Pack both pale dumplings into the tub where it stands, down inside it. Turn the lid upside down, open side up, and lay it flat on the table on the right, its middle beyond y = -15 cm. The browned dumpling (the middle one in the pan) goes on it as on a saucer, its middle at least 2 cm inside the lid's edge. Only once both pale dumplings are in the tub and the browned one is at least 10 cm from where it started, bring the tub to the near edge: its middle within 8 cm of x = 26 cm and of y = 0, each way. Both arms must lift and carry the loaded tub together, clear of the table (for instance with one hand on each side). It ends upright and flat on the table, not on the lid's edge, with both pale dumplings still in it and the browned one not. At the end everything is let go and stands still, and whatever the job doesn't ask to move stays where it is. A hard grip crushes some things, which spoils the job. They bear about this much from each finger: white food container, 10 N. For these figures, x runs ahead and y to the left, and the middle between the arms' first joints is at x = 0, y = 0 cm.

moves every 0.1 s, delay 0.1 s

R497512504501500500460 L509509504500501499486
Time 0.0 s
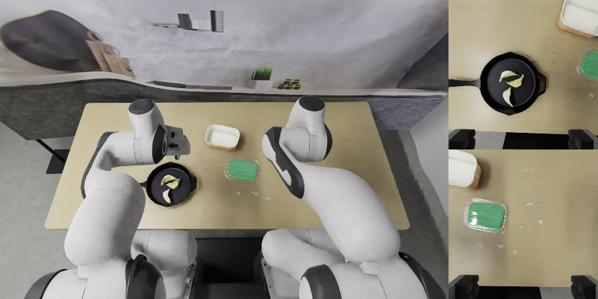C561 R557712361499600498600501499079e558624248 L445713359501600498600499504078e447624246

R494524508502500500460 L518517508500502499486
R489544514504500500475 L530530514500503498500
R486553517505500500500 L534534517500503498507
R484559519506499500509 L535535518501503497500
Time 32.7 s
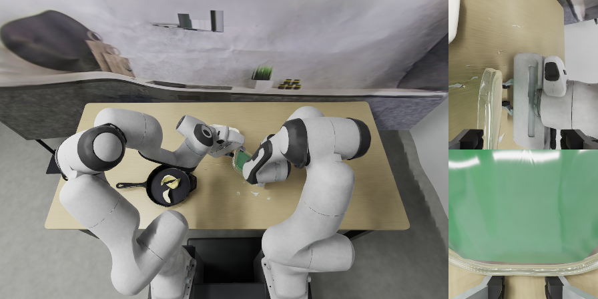C561 R540786378491600501517500598034e560638332 L515748383578562488561422490064e414643326

R498499501 L504500498
R497499501 L503501498
R497499501 L503501498
R497499501 L503501498
R498499501 L503501498
R498499501 L503501498
R498499501 L503501498
R498499501 L503501498
R498499501 L503501498
R498499501 L503501498
R498499501 L505497498499500496500
R498499501 L506494498498500493500
R498499501 L506492498498500489500
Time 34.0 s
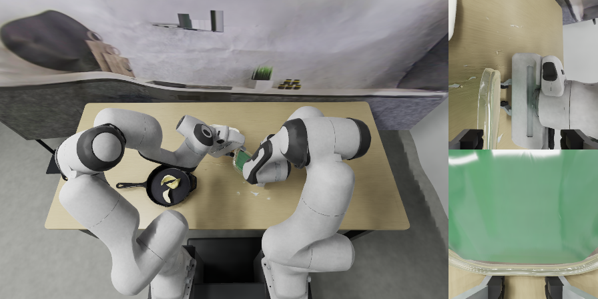C561 R540786378491600501517500598034e560638332 L516747383579560488559420491064e413644327

R498499501 L504494498498500488500
L504495498498500488500
L503495498498500489500
L502496499499500489500
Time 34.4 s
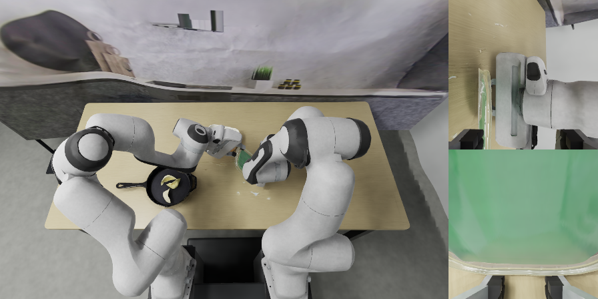C561 R540786378490600501517500599034e560638332 L516744383588546486546411493064e404651328

L501498499499501488500
L500499499498501488500
L500500500498500488500
L501501499498500489500
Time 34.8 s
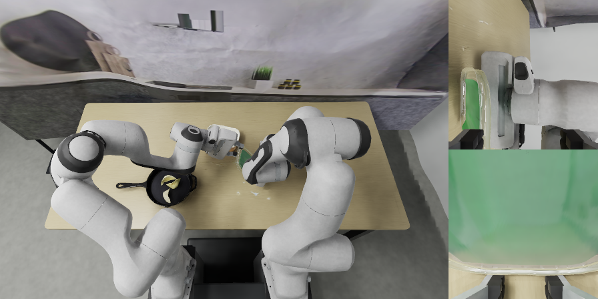C561 R540786379490599502517500599034e560638332 L516742383594531485530405496064e396660328

L501503499498500488500
R502501499 L499504501499500489500
R504501498 L498502503499500489500
R503501498 L499500501499500494500
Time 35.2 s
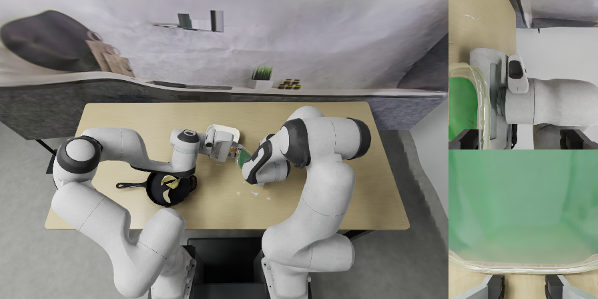C561 R539786379490599502517500598034e560638332 L516744383598513484513401499064e391670330

hold
hold
hold
hold
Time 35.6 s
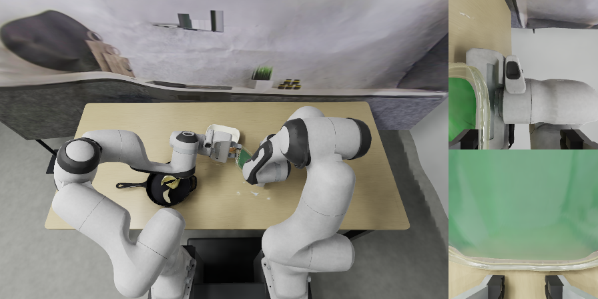C561 R540786379490599502517500599034e560638332 L516744383598512484511401499064e390673330

hold
R509492499 L500506500501500503500
R518484497 L500511500501500505500
R535475496499501498500 L500515500501500506460
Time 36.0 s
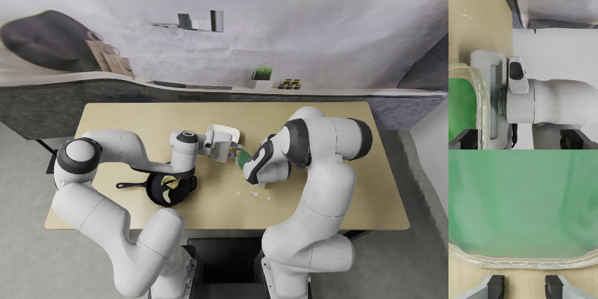C561 R542784378490600502517500599034e561636330 L516745383598514485514401498064e390673330

R543472495499502497500 L499515501501500505460
R549472496499503496500 L498511501501500504460
R551473496499504496500 L499507501501500502474
R548476497499504496500 L500503501500500501494
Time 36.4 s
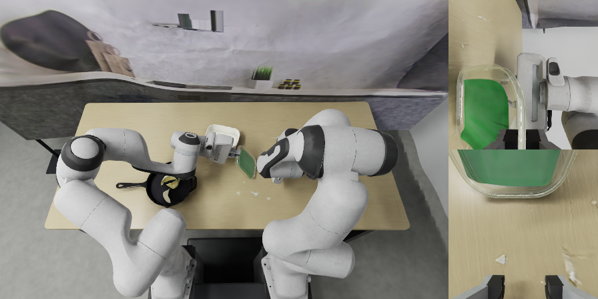C561 R561773377495600501521500598034e566628318 L516750383597520485520402497006e392671332

R542478498499503496500 L500502500500500501494
R528485498499502497500 L500502500500500501494
R519490499
R508496500
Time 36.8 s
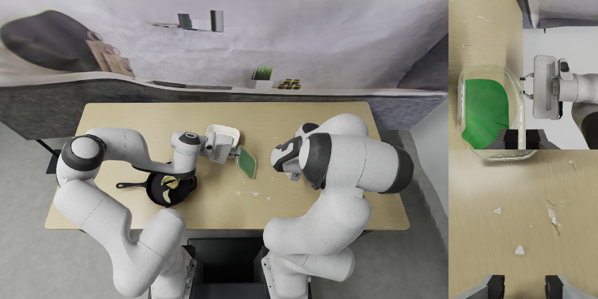C561 R576765376500600500525500597034e567624309 L516750383597521485521402497006e393671332

R503499500
hold
hold
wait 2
R507492495500500499509 L501494500492498503495
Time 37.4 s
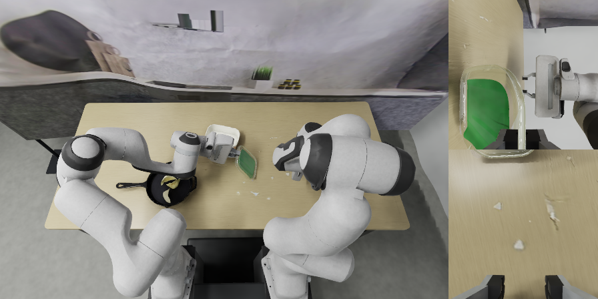C561 R578765376500600500525500597034e567623307 L516750383597521485521402497006e393670332

R516485489500500499509 L502486500485496506495
R531472480500500500506 L504474498477493511494
R538467475 L506466497470490514494
R542463472 L507468496465487516494
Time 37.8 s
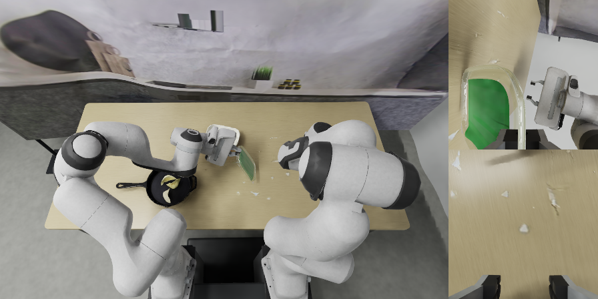C561 R586757371501600500525500597041e564621299 L517745383595529486531409526006e399660330

R542463471 L508473496462485516494
R539466473 L511483495462482515494
R536469476 L513491493462481516494
R525479484 L515497492462479516494
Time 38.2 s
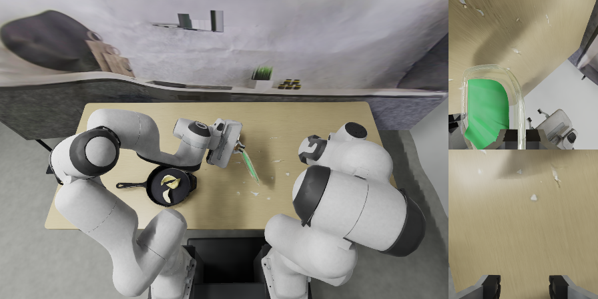C561 R605741359500600501525499597042e557618281 L521737381588546489534455582006e417638321

R517485489 L515499493463479517494
R507494496 L515503494464477516494
R503498498 L515507494465475515494
L514512494467473514494
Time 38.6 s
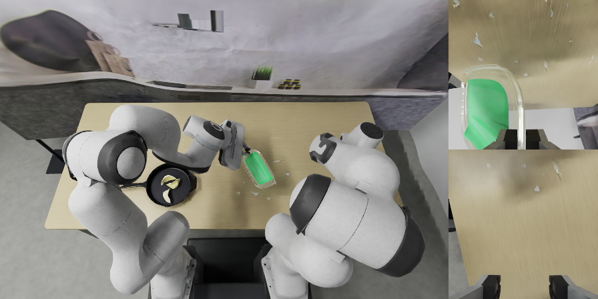C561 R609737356500600501525499597042e555618277 L526738378580559489510505599006e433629317

L514516494468473515494
L514519495469472515494
L515522495470472515494
L513530495473473514494
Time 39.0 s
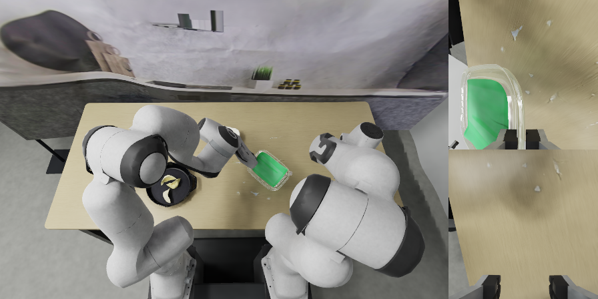C561 R609737356500600500525500597042e555618277 L531746376571570490464547580006e444629318

L512537496475474512494
L510545497479474511494
L509548497481476511494
L509544497484479509494
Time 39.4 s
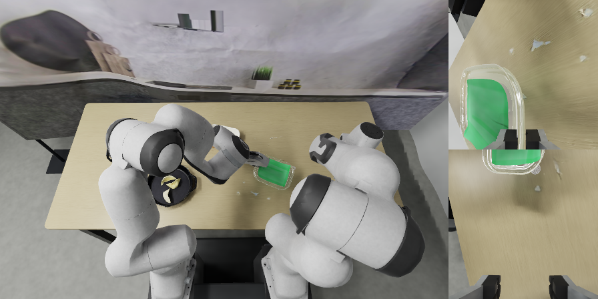C561 R609737356500600500525500597042e555618277 L534762373561579490430559539006e452635327

L509539498486482508494
L505532501492489506494
L503529500498497505494
L502519500500499506494
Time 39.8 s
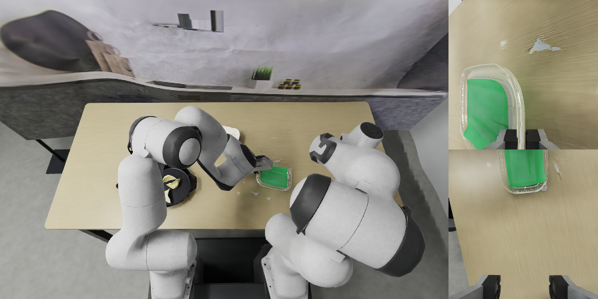C561 R609737356500600500525500597042e555618277 L537777372554584490417554514006e461644335

L500514500501500508494
L501505499500500506494
L502501498
L499501499499500500526
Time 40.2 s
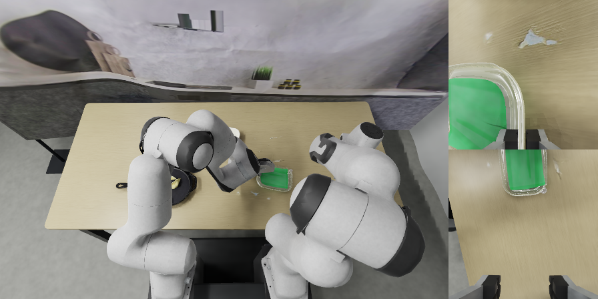C561 R609737356500600500525500597042e555618277 L537782372546588492413547514006e468646335

L498501500499500499526
L500501498499501499523
L501501498
hold
